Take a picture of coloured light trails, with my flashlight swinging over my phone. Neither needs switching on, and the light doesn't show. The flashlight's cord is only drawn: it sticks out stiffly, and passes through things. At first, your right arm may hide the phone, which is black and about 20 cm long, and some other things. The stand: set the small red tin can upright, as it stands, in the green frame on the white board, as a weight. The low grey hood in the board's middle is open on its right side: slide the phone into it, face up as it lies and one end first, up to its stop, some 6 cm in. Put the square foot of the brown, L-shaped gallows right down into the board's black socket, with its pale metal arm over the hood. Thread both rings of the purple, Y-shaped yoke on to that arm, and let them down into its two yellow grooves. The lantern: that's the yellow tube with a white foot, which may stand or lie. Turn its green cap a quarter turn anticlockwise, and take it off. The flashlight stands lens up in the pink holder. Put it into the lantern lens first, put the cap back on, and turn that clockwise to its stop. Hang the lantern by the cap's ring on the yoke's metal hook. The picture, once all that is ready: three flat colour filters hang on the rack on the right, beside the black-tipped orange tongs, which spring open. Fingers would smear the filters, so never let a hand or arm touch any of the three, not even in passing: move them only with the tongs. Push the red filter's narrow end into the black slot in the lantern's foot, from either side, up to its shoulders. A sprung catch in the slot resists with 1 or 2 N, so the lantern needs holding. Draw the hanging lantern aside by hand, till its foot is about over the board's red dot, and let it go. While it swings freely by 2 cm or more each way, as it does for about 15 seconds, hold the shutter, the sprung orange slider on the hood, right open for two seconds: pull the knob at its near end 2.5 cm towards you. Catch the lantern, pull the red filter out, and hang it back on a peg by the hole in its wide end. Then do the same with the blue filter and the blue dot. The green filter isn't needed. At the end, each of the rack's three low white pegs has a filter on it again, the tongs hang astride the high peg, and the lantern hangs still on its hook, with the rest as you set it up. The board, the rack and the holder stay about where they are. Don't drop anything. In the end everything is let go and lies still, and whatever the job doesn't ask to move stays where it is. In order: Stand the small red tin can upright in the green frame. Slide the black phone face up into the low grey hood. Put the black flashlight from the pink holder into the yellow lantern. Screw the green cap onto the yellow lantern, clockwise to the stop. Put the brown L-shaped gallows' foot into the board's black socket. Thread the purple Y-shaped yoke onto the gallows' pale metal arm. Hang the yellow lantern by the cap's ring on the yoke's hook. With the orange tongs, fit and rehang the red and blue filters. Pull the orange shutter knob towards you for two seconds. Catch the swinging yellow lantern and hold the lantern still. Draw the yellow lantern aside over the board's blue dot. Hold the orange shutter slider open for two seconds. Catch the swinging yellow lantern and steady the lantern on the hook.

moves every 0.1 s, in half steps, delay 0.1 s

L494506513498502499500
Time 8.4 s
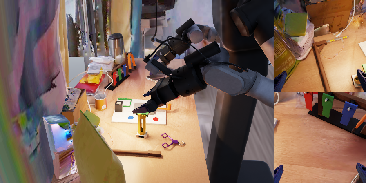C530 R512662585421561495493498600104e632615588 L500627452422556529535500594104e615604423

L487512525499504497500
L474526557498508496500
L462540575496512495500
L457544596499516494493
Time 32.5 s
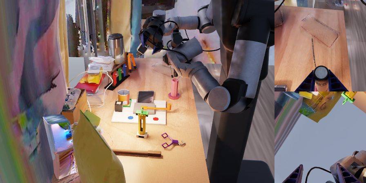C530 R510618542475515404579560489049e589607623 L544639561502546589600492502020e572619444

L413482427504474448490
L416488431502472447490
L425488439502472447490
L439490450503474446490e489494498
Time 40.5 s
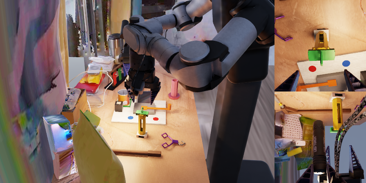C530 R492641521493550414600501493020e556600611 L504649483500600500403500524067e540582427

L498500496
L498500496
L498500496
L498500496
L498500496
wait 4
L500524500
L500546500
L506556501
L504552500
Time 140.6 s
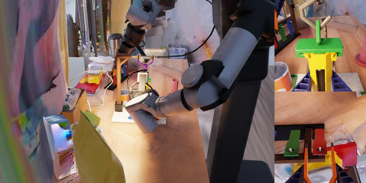C530 R475654574467593516455499411042e535556608 L508657528508516598600500492028e549603436

hold
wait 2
R507480497
R513462494
R520452503
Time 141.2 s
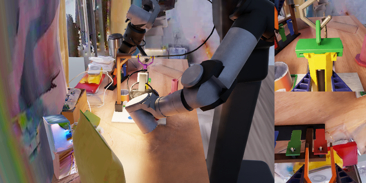C530 R476652574467593516455500411041e536555609 L508657528508516598600500492028e549603436

R527452517
R538472557
R545490587
R547504591
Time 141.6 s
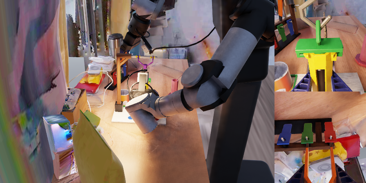C530 R481644582466593516455499411041e541549617 L508657528508516598600500492028e549603436

R542504573
R527502547500498500500
R519502531
R510502511
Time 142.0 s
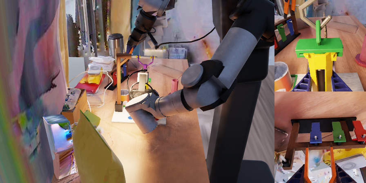C530 R488645595467593516455499411041e550547627 L508657528508516598600500492028e549603436

R504502505e507508507
hold
hold
hold
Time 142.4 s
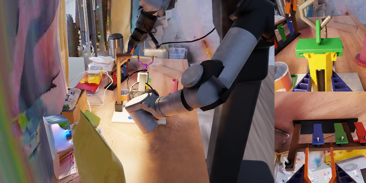C530 R489645595467593516455499411041e551548628 L508657528508516598600500492028e549603436

hold
hold
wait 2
R495516504
R489532507503500502500
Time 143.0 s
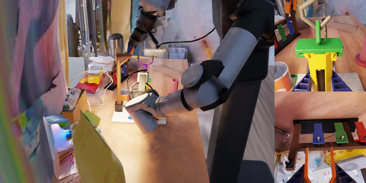C530 R488645596466593516455499411041e551548628 L508657528508516598600500492028e549603436

R489540507
R492538505
R492528505
R495522504
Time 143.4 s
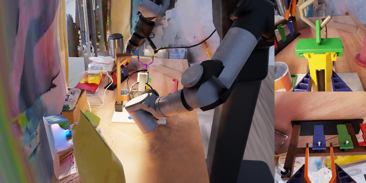C530 R486652597466592517455500411041e549552627 L508657528508516598600500492028e549603436

R496512502498500499460
R500508500498500499460
R501504498500502500467
R500504500500502500467
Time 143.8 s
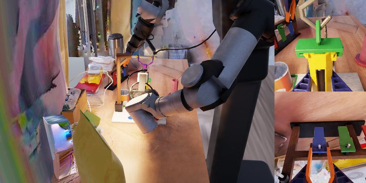C530 R485654598466592517455500410034e549553627 L508657528508516598600500492028e549603436

R501504498500500500467
hold
hold
hold
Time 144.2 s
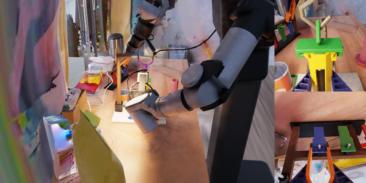C530 R485654598465592517455499411034e549553627 L508657528508516598600500492028e549603436

R504500498
R504496498
R513494494
R518494490
R528492485
R539490479
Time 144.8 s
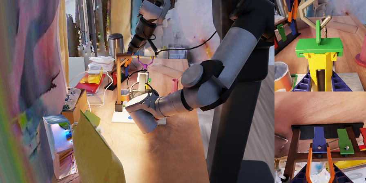C530 R489653596466592517455500411034e550553627 L508657528508516598600500492028e549603436

R538494474486508492490
R531502472473516486490
R518504476466524483490e522502521
R518510476461526480490e522508521
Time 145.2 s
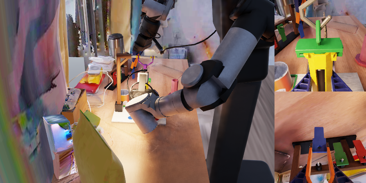C530 R497654590474596507448492415034e552552629 L508657528508516598600500492028e549603436

R512508477458528481490
R511508479461528480490
R510510480461530480490
R511510479459530479490
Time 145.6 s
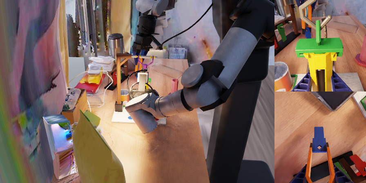C530 R500656585488598484432480429034e555553632 L508657528508516598600500492028e549603436

R512510481459530479490
R511510483461528480490
R511512483462528478490
R513512480462530478490
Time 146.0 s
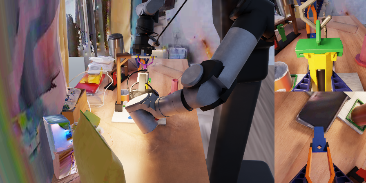C530 R505658579498588453415474455034e559559635 L508657528508516598600500492028e549603436

R515512476460528477490
R515512479460528477490
R511512479459530479490
R514514478459528479490
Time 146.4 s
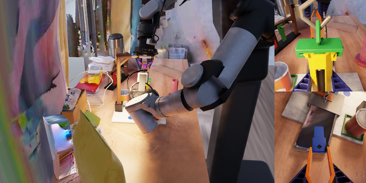C530 R508660573499571430404479480034e563569635 L508657528508516598600500492028e549603436

R515514479460528477490
R513512480460528477490
R510514473468522483490
R505516465475518487490
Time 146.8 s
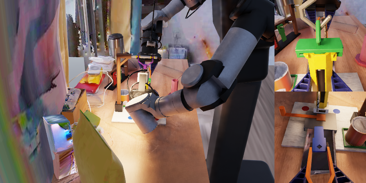C530 R511663568494548413400492503034e566581634 L508657528508516598600500492028e549603436

R498512454485510493490
R495516447495504497490
R493508455
R497504467
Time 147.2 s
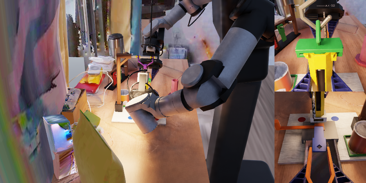C530 R511666559490541409401498510034e567588631 L508657528508516598600500492028e549603436

R497502486
R500500493
hold
hold
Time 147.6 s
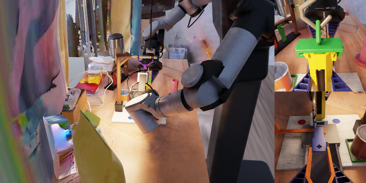C530 R511666557490541409401498510034e566589630 L508657528508516598600500492028e549603436

R497496493502498501490
R496494491
R496492491503498502490
R498498492
R499498490
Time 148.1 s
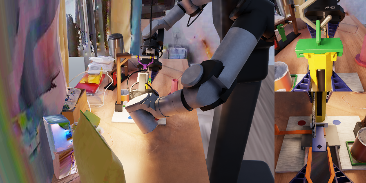C530 R511666555491542410400497509034e566588630 L508657528508516598600500492028e549603436

R499500490
R498498492
R499498490
R500500488
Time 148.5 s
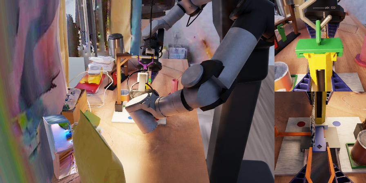C530 R510666553491543410400497509034e565588630 L508657528508516598600500492028e549603436

R500500486
R499498490
R499498490
R499500487
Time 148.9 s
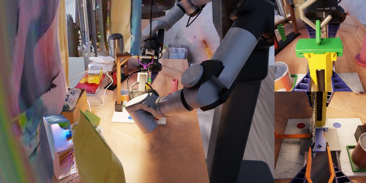C530 R510666551491543410400497509034e565588629 L508657528508516598600500492028e549603436

R500500486
R499498490
R499498490
R499498487
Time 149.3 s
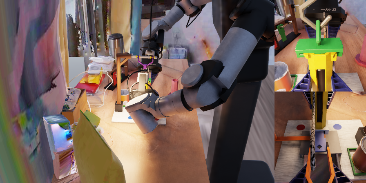C530 R510666549491543410400497509034e564588629 L508657528508516598600500492028e549603436

R499498487
R499498490
R499500490
R499500487
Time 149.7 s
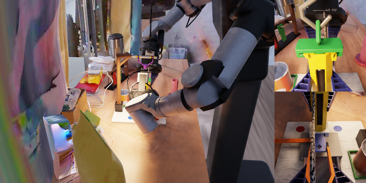C530 R510666547491543410400497509034e564589628 L508657528508516598600500492028e549603436

R498498485
R497498489
R499498494
hold
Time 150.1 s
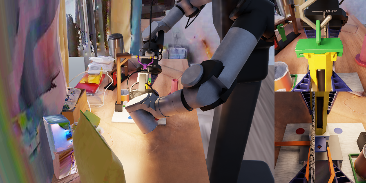C530 R510666545491543410400497509034e563589628 L508657528508516598600500492028e549603436

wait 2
R499498497500500500514
R499498497500500500505
R500498500
hold
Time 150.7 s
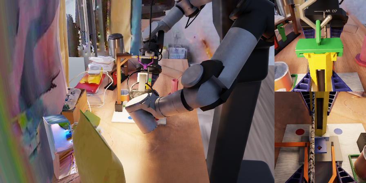C530 R510666545491543410400497509043e563589628 L508657528508516598600500492028e549603436

hold
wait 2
R503496511
R502492520
R502480542 L492498495494500506490
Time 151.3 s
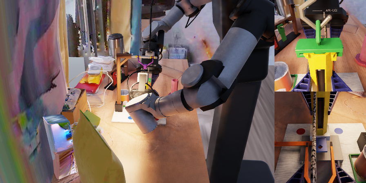C530 R510665546491543410400497508041e564588628 L508657528508516598600500492028e549602436

R503470559 L485498490487500513490
R505468571 L478494482482500522490
R506466570 L479492480481502523490
R504472561 L478490479481504526490
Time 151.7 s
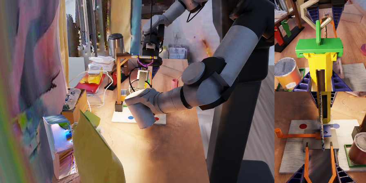C530 R511660558491543410400497508041e567583633 L505657525505526596599510492028e548598431

R502476553 L478488479482504529490
R501484536 L477488476483504527490
R500490523 L479486477482506524490
R499496509 L483488485486506519490
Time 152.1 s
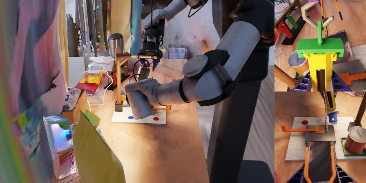C530 R512655567491543410400497508041e570579636 L500656520501540592595528487028e547591426

R499498506 L489490491492504514490
L498494496496502507490
L498496499
hold
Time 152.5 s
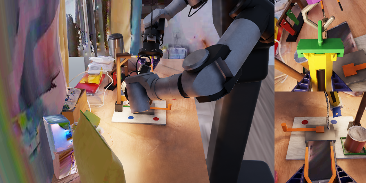C530 R512655568491543410400497508041e570579636 L498654518500545589592535483028e546587423

hold
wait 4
L496498500500500500514
L494498499500500500511
L493494481500500500509
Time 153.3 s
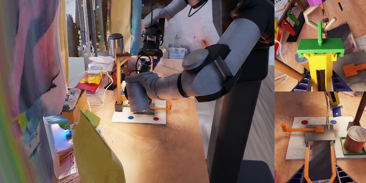C530 R512655568491543410400497509041e570579636 L498654518500545589592535482029e546586423

L492492467
L490490444
L492488434
L503498454500494496500
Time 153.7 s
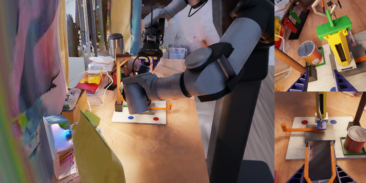C530 R512655568491543410400497509041e570579636 L497652510501545589592535482038e548585421

L516506482503490492500
L544516490505484484500
L558522482504476479500
L571530481506474475500
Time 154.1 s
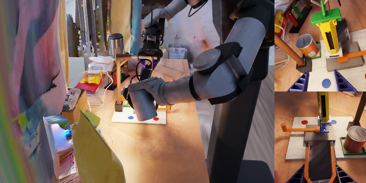C530 R512655568491543410400497509041e570579636 L501653505495544590596528492038e554583416

L574528483507474474500
L575530481507472474500
L573528482507472474500
L574534499507476478500
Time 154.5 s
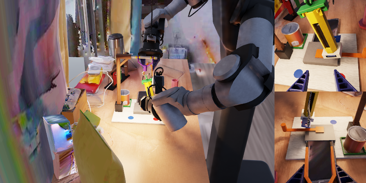C530 R512655568491543410400497509041e570579636 L513658502485541590599512510038e565583409

L570538516507478485500
L570542546507482493500
L567548563505486496500
L559548575506488499500
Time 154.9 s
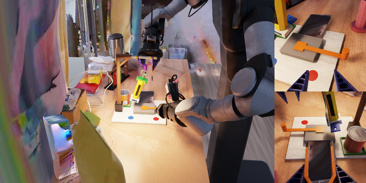C530 R512655568491543410400497509041e570579636 L529667507474539588596501528038e579591409

L551550574503488499500
L519542571501494498500
L493536568
L483520542500500500478
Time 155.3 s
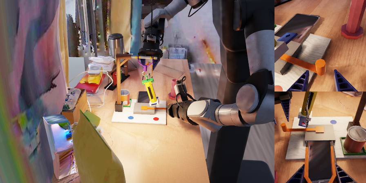C530 R512655568491543410400497509041e570579636 L537675520470538587594500533038e586604417

L496510514500500500478
L500508500500498500472
L501504503500500500482
L507504500500500500485
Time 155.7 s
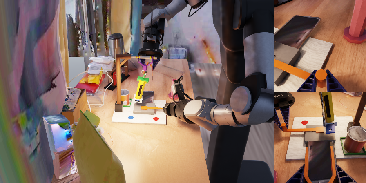C530 R512655568491543410400497509041e570579636 L535678526469537588594500533016e584607421

L514504497498500499485
L526502495498500499485
L535502496
L530504497
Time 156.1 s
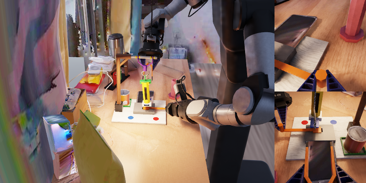C530 R512655568491543410400497509041e570579636 L538678526469537588594500533016e586607420

L521504497
L511502497
L506502499
L504504498
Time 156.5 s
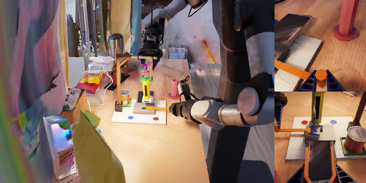C530 R512655568491543410400497509041e570579636 L541678526469537588594500533016e589607420

L504504498
L503502499
L503502499
L503504499
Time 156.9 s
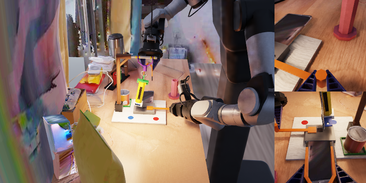C530 R512655568491543410400497509041e570579636 L541678526469537588594500533016e589607420

L503504499
L503502499
L504502498
L504504498
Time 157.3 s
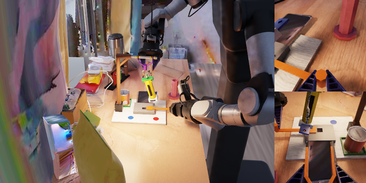C530 R512655568491543410400497509041e570579636 L541678526469537587594500533016e589607420

L503504499
L503502499
L503502499
L503504499
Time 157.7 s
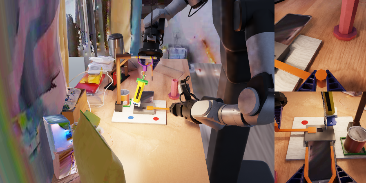C530 R512655568491543410400497509041e570579636 L541678526469537587594500533016e589607420

L503504499
L503502499
L503502499
L503504499
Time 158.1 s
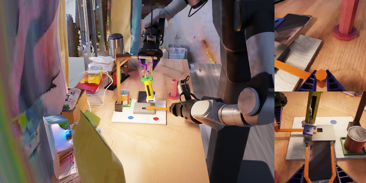C530 R512655568491543410400497509041e570579636 L541678526469537587594500533016e589607420

L503504499
L503502499
L503502499
L503504499
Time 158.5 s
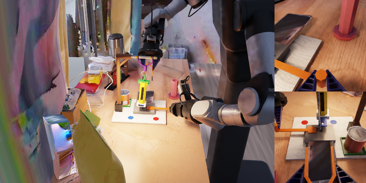C530 R512655568491543410400497509041e570579636 L541678526469537587594500533016e589607420

L503504499
L503502499
L503502499
L503504499
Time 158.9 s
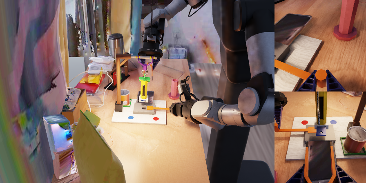C530 R512655568491543410400497509041e570579636 L541678526469537587594500533016e589607420

L503504499
L503502499
L503502499
L503504499
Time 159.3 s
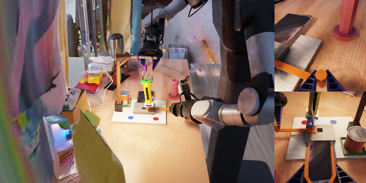C530 R512655568491543410400497509041e570579636 L541678526469537587594500533016e589607420

L504504498
L503504499
L503502499
L503502499
L503504499
L503504499
L503502499
L503502499
L503504499
L504504498
L504504498
L503502499
L503502499
L503504499
L503504499
L503502499
L503502499
L503504499
L496504500
L488504500
L479504499
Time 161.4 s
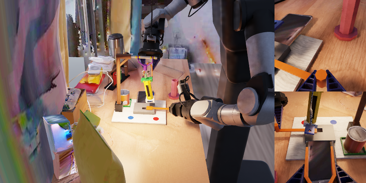C530 R512655568491543410400497509041e570579636 L540678526469537587594500533016e588607420

L474504500
L478504501
L484504499
L494504499500500500521
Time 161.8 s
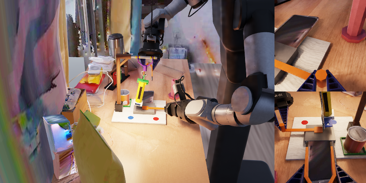C530 R512655568491543410400497509041e570579636 L536678526469537588594500533016e584607420

L498504499500500500521
L501504498500498500517
hold
hold
